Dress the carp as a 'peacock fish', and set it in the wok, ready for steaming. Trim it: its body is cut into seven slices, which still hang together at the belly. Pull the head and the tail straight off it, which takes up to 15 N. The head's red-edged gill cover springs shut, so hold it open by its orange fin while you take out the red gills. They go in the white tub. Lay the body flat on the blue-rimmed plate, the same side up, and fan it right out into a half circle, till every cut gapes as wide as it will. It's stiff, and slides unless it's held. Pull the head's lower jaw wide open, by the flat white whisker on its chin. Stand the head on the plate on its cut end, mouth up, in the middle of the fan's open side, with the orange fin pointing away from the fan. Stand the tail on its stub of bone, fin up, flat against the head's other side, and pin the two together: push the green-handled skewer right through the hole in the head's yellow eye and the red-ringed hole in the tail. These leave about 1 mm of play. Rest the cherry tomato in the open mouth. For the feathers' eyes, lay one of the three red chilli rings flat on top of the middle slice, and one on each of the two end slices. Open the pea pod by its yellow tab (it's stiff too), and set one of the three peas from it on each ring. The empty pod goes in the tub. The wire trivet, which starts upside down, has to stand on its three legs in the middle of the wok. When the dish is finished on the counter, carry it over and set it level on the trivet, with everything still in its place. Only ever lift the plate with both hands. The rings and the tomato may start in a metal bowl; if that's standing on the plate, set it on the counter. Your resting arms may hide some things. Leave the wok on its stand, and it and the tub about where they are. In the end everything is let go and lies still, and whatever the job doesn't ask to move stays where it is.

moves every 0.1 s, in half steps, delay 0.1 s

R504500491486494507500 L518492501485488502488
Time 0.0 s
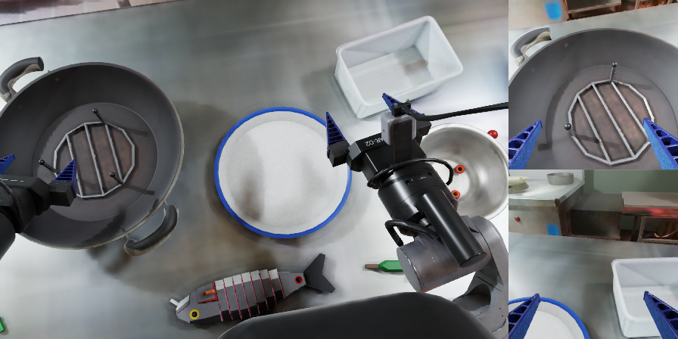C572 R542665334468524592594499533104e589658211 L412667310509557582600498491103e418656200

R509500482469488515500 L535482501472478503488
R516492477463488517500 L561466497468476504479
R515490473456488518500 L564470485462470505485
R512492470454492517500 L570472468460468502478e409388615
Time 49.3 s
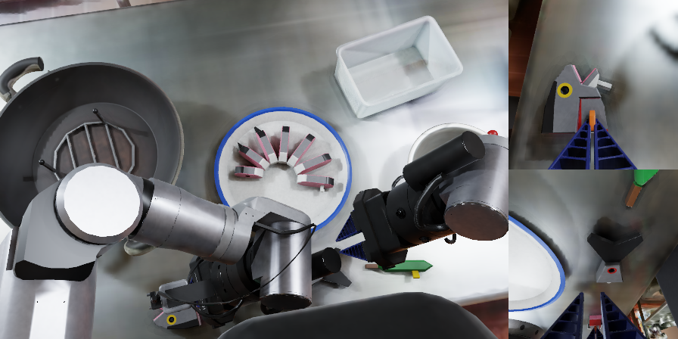C572 R537688276464593490527500404018e614635245 L467701255439577483473499596006e453606272

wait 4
R475504492 L498498500504500485495
R452506486 L496496499508500469495
R435506481 L497494497509500463495
R437506482 L497492497509502463495e393486481
R437506482 L497494497510500461495e386494471
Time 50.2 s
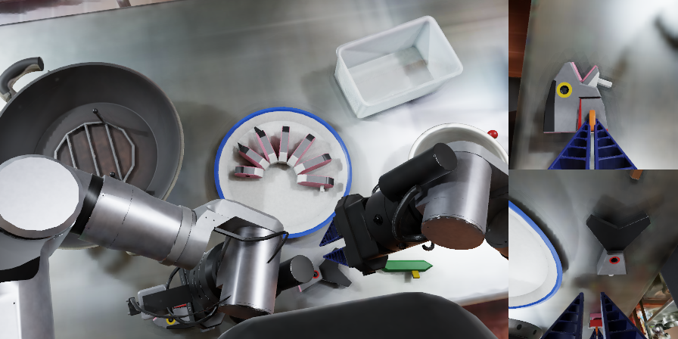C572 R527689273465593490526500403018e609639249 L467700255458590489473499596006e438601270

R437506482e463516530 L498494493510500461495
R437506482e463514532 L498494491510500461495
R437506482 L498494491510500461495
R437506482 L496494491509500463495e393498425
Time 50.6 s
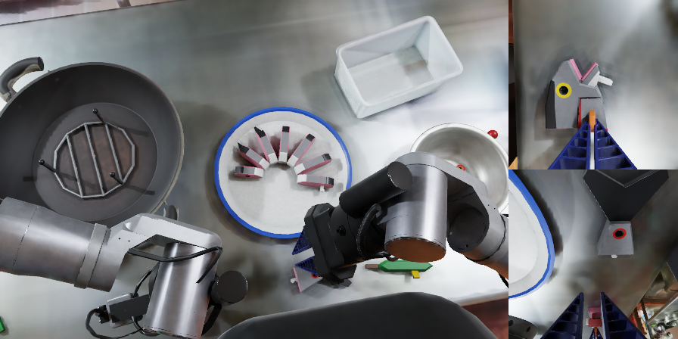C572 R514691270464593490526500403018e601643254 L466698255485599497473499596006e416599260

R438508482 L496496491509500463495e397500412
R438508482 L494496490507500463495
R439506480e454510525 L494496490507500463495
R440506483e454506527 L492496492509498463495
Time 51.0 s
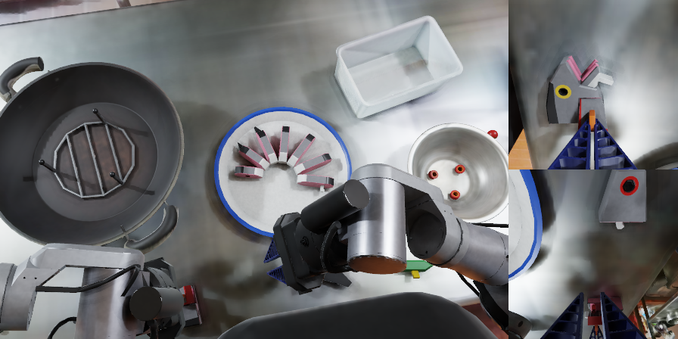C572 R503692266465593490526499403018e591647258 L465697255512599504474499597006e397596242

R438506484 L492498492509498463495
R437508482 L490500491507498463495
R439508480 L489500495507496463495e471484412
R440508483 L486500498509496465495e480490427
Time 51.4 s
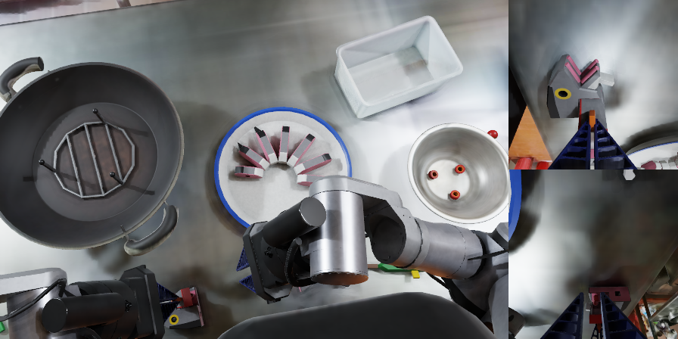C572 R492693263464593490526500403018e582649261 L465697253536593510474500597006e389592226

R438508482e446502517 L485500500509496465495
R444508484e452498517 L489502503505496481495
R452506486 L490504506504496493495
R462504488 L495500505
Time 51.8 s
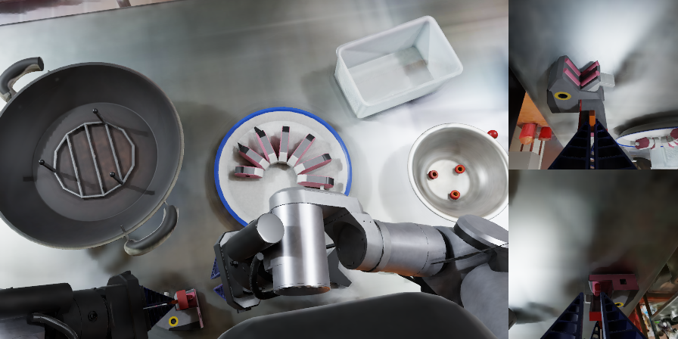C572 R481695260465593490526500404018e572650264 L463697253552584514474500596006e386590217

R477502494
R481502495 Le497508489
R477502494e484490513 Le497510489
R475500492e485488517
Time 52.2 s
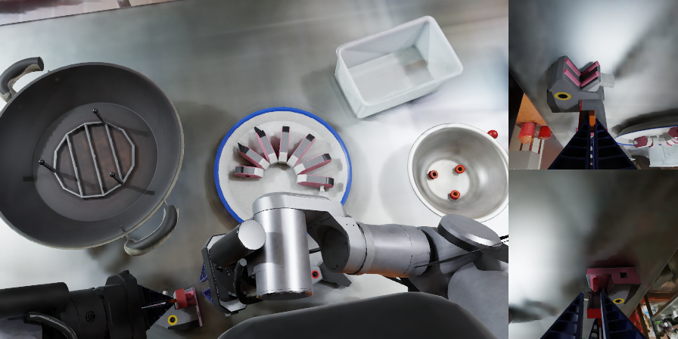C572 R476696259465593490526499403018e567650264 L463697253553584515473500596006e386591216

R482500497
R485502496
R483500494
R485500494
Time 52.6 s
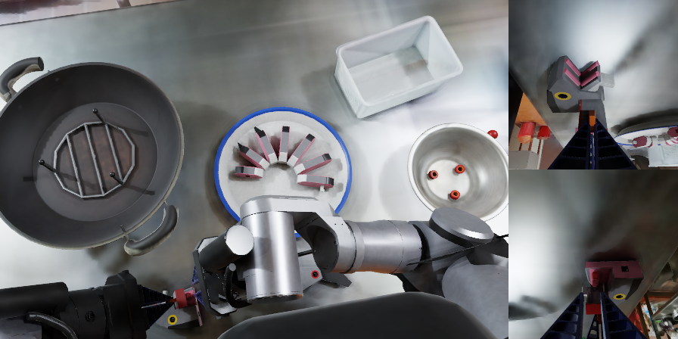C572 R473696258465593490526500404018e565649266 L463697253553584515473500596006e386591215

R485500496
R488502497e495490511
R492500498e499490512
hold
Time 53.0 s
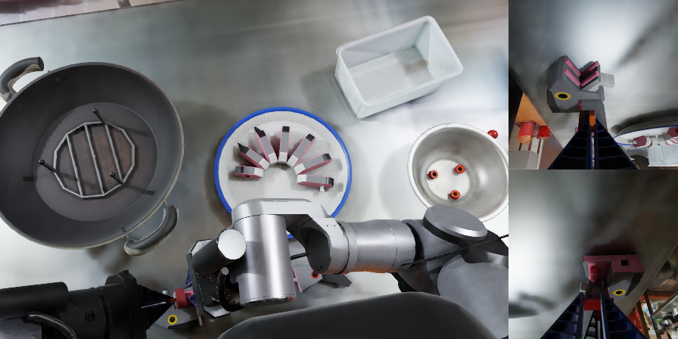C572 R471696257464593490527500404018e563648267 L463697253553584515473500596006e386591215

hold
hold
R493516496
R489528493
R492524490
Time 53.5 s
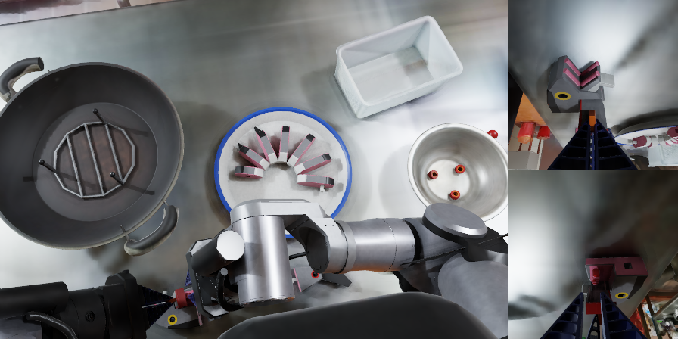C572 R470698257464593490526500404018e563648267 L463697253553584515473500596006e386591215

R492518492
R489516495
R491516494
R493510496e500494508
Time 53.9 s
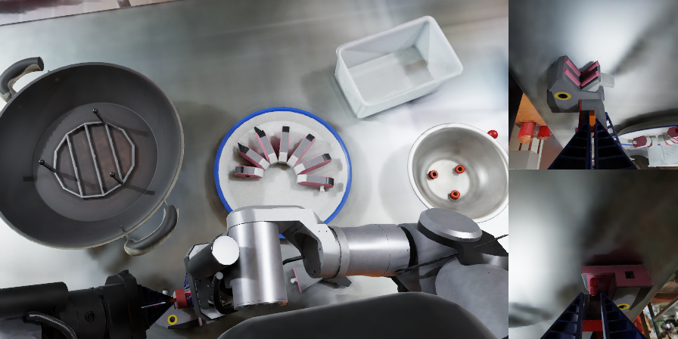C572 R469702256465593490526500404018e562649266 L463697253553584515473500596006e386591215

R493508496e499492510
R496512501
R496516499
R494514499
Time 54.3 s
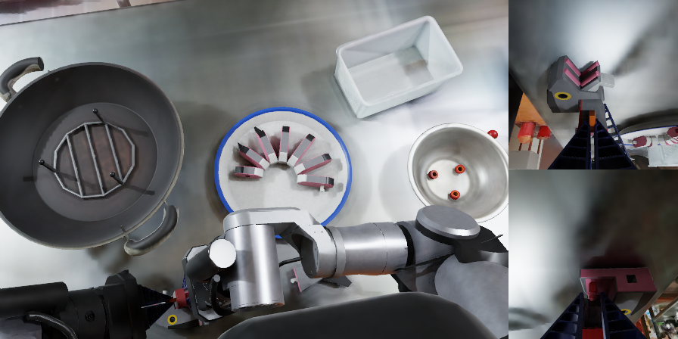C572 R468704256464593490526500404018e562648266 L463697253553584515473500596006e386591215

R495508497500498502481
R495502497500498502481
R499500498500500500493
R499500498500500500493
